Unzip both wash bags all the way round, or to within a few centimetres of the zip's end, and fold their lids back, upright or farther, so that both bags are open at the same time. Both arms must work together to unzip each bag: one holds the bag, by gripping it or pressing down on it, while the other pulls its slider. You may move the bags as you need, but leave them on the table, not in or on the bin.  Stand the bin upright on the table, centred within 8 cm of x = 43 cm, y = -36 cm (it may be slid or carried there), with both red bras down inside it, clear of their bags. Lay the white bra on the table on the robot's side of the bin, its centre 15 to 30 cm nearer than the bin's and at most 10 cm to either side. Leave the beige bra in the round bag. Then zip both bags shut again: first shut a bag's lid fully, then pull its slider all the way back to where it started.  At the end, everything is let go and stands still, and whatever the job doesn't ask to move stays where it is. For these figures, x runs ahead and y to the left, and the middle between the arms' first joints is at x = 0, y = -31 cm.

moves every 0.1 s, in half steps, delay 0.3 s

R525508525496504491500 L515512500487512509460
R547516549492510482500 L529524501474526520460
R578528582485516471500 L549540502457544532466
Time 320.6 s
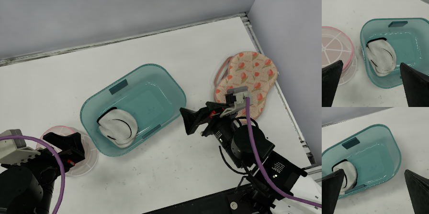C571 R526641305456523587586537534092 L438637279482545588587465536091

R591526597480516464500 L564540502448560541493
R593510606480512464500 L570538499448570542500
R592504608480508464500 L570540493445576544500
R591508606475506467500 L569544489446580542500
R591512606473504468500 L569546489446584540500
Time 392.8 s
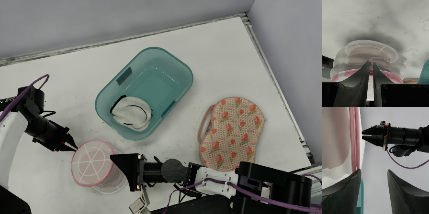C571 R465663269400508501492400501041 L429681279516597482548508587009

R509496498
R509498498
R509500498
R509502498
R511506499
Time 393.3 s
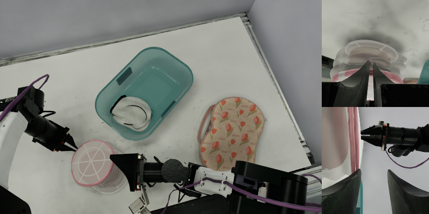C571 R465662269400505501495400501041 L429681279516597482548508587009

R509510498
R506510500
R504504501
hold
hold
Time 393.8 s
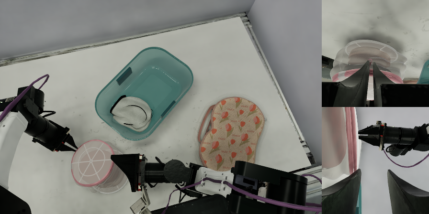C571 R466662269400504501496400500041 L429681279516597482548508587009

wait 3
R500504500
R499508498
R494508499
R488508499
R484506500
R478500498
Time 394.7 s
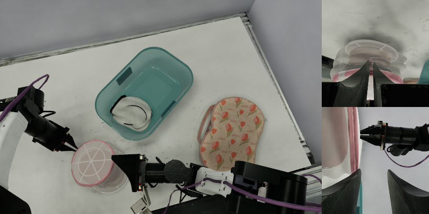C571 R466663268400504501496400500041 L429681279516597482548508587009

R478492498
R480484499
R477472502502500507500
R472466503502500507500
R468462504502500507500
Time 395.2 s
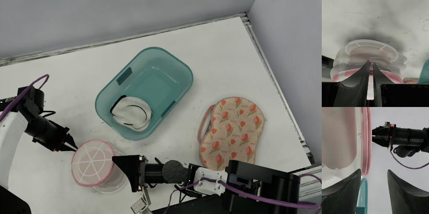C571 R466667268400508500492400501041 L429681279516597482548508587009

R468460504
R468458504
R468454504 L504500501
R472454503500500506500 L504500501
R475452502502500509500 L506500501
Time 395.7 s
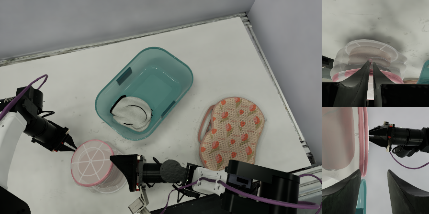C571 R465666268400507501493400501041 L428681279516597482547508588009

R477452500502500509500 L508500502
R478452498502500509500 L508500502
R478452498502498509500 L508500502
R478452498501498511500 L508500502
R480452497501498511500 L508500502
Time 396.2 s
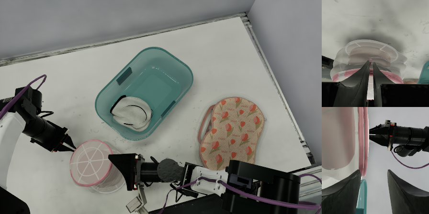C571 R463666269400509501491400501041 L427681279516597482547509588009

R484456496503498513500 L508498502
R487456495503496513500 L510498501
R487458493503496513500 L510498501
R487458493503496513500 L508498500
R489460493503496513500 L508498502
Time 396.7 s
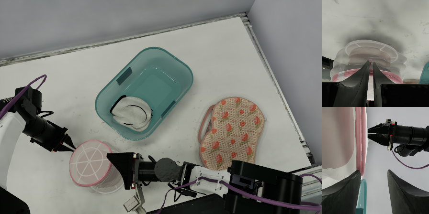C571 R462665270401511502489401501041 L427681279515597482548509588009

R489460493503496513500 L510498501
R490462491503496511500 L508498500
R490462491503496511500 L508498500
R494462492503496511500 L508498500
R496464491503496511500 L508498502
R500466492501496511500 L508498502
R502472492501496511500 L508498502
R509488496500498506500
R514502502 L484500496
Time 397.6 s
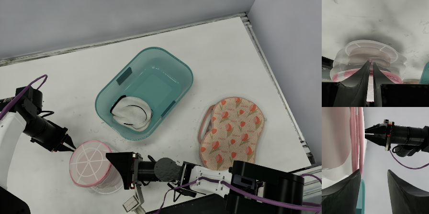C571 R461663270400509502491400501041 L428681279516597482549508587009

R511504505 L483502496
R511500507 L484502496
R508496508 L484502496
R506496510 L486502497
R501500511498504493500 L491502496
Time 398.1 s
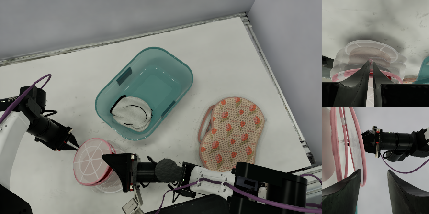C571 R461658268400504500496400499041 L431681279518597483548507587009

R499504512498504493500 L495500497
R499508512496504491500
R499510512496504491500
R501518513497504489500
R503520511496504491500
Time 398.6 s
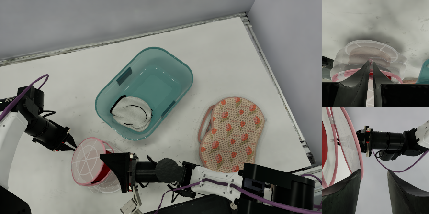C571 R460653268400500499500400499041 L429681279517597482547508588009

R505526512496504491500
R508528510496504491500
R508528510496504491500
R508528510496504491500
R508526510496504491500
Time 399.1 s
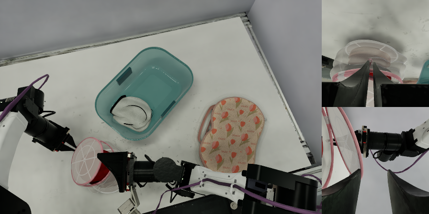C571 R459651269400501499499400499041 L429681279516597482547509588009

R506522508498502493500
R505518503497502495500
R506514501
R506512501
R506512501
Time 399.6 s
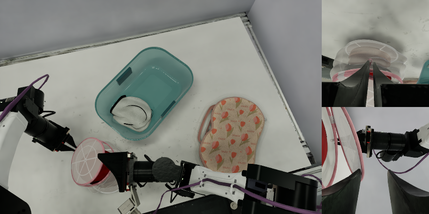C571 R459653269400503499497400499041 L429681279516597482547509588009

R506512501
R506512501
R503510503
R501504502
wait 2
R493502502
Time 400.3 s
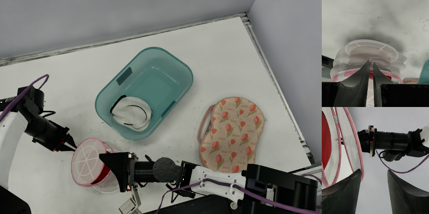C571 R459655269400505499495400500041 L429681279516597482548509588009

R487504501
R479504501 L500500500500500500522
R471504499 L500500500500500500522
R463494499 L500500502500500500520
R457480497 L497502503
R456466501 L497502503
R455468499 L497504503
R455476497 L495504503
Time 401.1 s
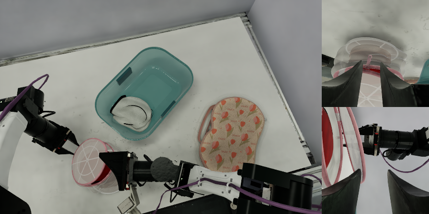C571 R459657269400506501494400501041 L429680278517597481548509587030

R454478494 L497502503
R454484494 L481498512
R454486494 L465492522
R452488494 L437474538
R452488494 L419462541
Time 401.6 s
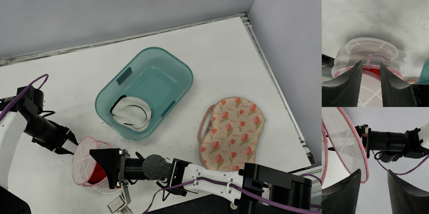C571 R453651271400504502496400500041 L429680279517597481548509587030

R461490492 L400434528504512509530
R471494493 L391414505511524515530
R465484493500496498510 L391394466518542525522
R450470493500496498510 L388386445523556533500
R425458495502496500507 L391386433528564536500
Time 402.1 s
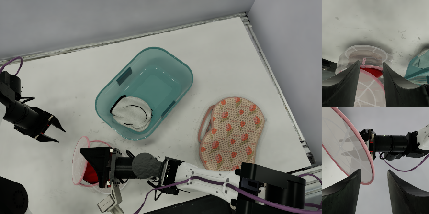C571 R448648272400504502496400500041 L415673290515598489547503588048

R408460495 L392368437539568541500
R397480492 L407376454542560539500
R394500494 L420394467538552537500
R395518492500498494500 L447434489526538527500
R397524490500498494500 L468466504515524520500
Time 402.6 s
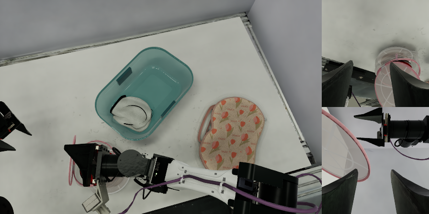C571 R439641273400502501498400500050 L395655281500600502569498572060

R408528489 L512490526513524516500
R419530486 L549498541514528516500
R483516485 L592508559519536515500
R540502488 L624510571523544516500
R604486487 L633508579527544515500
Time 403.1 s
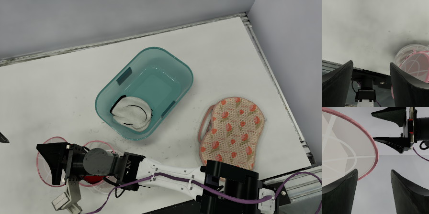C571 R422643273400504501496400500050 L388646277493599512581498559060

R641456488502498507500 L630510583531542514500
R654410494506496518500 L627512586532540512500
R654388504508496527500 L627516586531538510500
R636406510483508516520 L630514589531536508500
R617436509460518504520 L632516589532536504500
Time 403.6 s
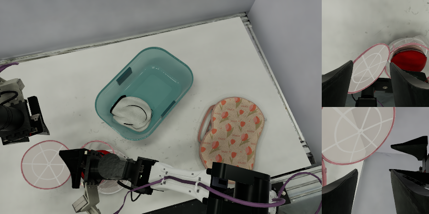C571 R435656271401517502484401503050 L415652287495598519596500529060

R599462509436530494515 L634524588530534504500
R596488518420538484500 L634534588527534501500
R599518525409548477500 L638542591523536500500
R602538530402552473500 L640544591523536500500
R607548535401560475500 L632530591525536498500
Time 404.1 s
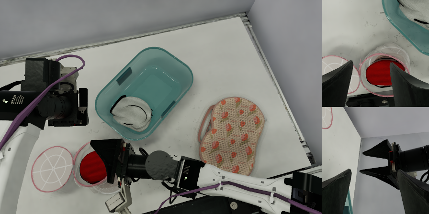C571 R459640274401509508492401515070 L439654298500595532600499503060

R608542538401564477500 L625514592528536497500
R605526535405568484500 L603500582528530495500
R603506532409570491500 L585498571526524494500
R604498531414574499500 L556496549520516495500
R607500527416576499500 L536492538516510496500
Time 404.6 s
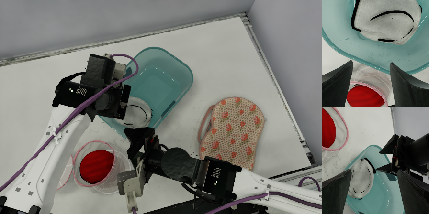C571 R480643279410533530497429570070 L466665310508593536597500477060

R607500525419580502500 L525488531516506496500
R606498523423582503500 L520488528514504495500
R606498521426586506500 L518490525514502495500
R607496519430586509500 L519490523514502495500
R607496517435590510500 L517492521511502497500
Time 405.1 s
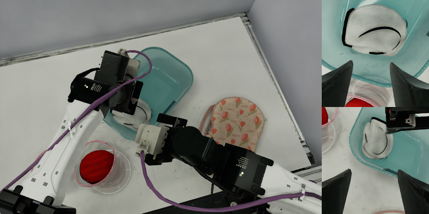C571 R499644287429554546535470589070 L472666315512591539595501469060

R608496515439592511500 L515494514509502498500
R604498512445594513500 L508496508
R604498512447594513500 L503498505
R608502513454596511500
R612504514459598508500
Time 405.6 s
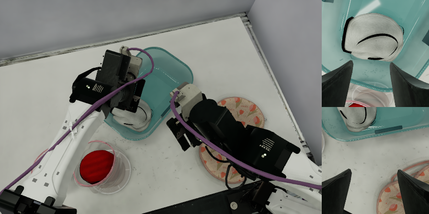C571 R517646293452570553575502566070 L474665317514589543595501468060

R620512514464600505500
R626520516467602502500
R632528515469602500500
R632536515469602498500
R631546511468600496500
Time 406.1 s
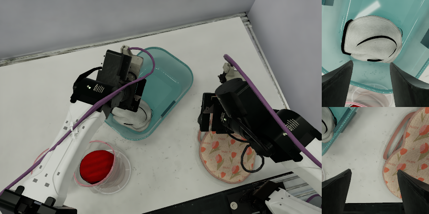C571 R540650298483584551598520500070 L475664318514589544595501468060

R630556506466600495500
R631564502466600495500
R632566501466600495500
R623562496468592496500
R613558496468586494500
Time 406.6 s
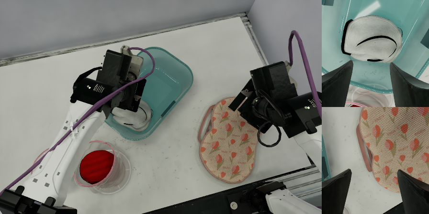C571 R566655304511591539575518436070 L475664318514589544595501468060

R589546492472568495500 L499502498
R570534491477556494500 L499502498
R541514492485532494500
R520500493491516496500
R508492492493506496500
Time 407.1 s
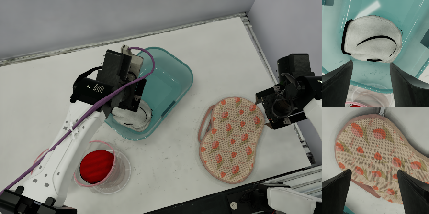C571 R588667307526596513528506404070 L475664318514589544595501468060

R506490491493502496500
R506490491493500496500
R506490491493500496500
R506492493493498496500
R503496495495498497500
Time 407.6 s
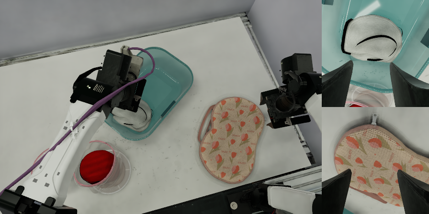C571 R591669307528596508517504402070 L475664318514589544595501468060

R501500494
R501502496
hold
hold
hold
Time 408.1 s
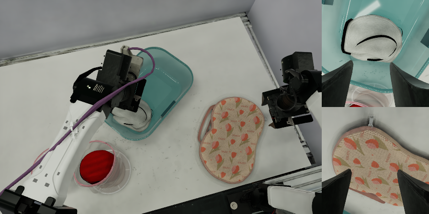C571 R592667306530595506517501401070 L475664318514589544595501468060

hold
R514518510501498496464 L498532500
R531536516502498492464 L496562499
R551560525504498484474 L494602499
R569582530503498480500 L494622499
R573596529504496476500 L498604510507500498500
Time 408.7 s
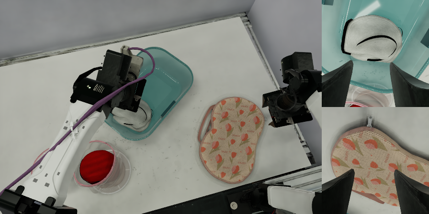C571 R592668306530595505517500401048 L475666318514589543595501468060

R576600536506494475500 L501584519512500495500
R556586531507494479500 L504564524512500495500
R541570527510496486500 L501554519509498496500
R522558520509496490500 L500544515507498498500
R514556512508498494500 L498540508
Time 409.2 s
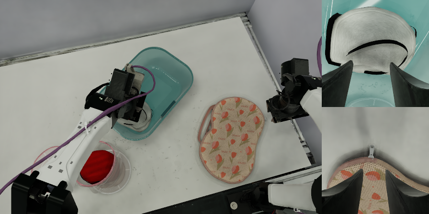C571 R603682310540592504517497402034 L474686315513591540595501468060

R509550504505498495500 L496540499
R504544499 L495538495
R503532497 L494536492496500499460
R503526497502500499500 L494536490496500501460
R501522494500500500485 L493534488494500500460
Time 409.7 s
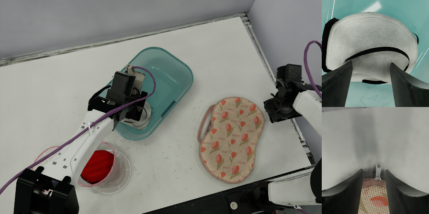C571 R607691313544590507519499402034 L474689318514588545595501468060

R502522490498500500485 L493528488494498500467
R501520488498500500489 L493528486494498500468
R501516490 L493528486494500500468
R501516490 L493526486
R501516488 L493526486494500500490
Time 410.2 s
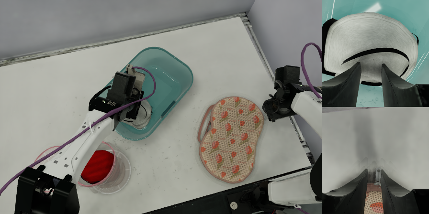C571 R607693314544589508519500402020 L475690319514588546595501468033

R501514490 L494528484494500500470
R500508494 L495528480491500502482
R502502499500500500481 L495524480491500502484
R502500500500500500481 L495524480491500502484
R500500498500500500489 L495524480491500502484
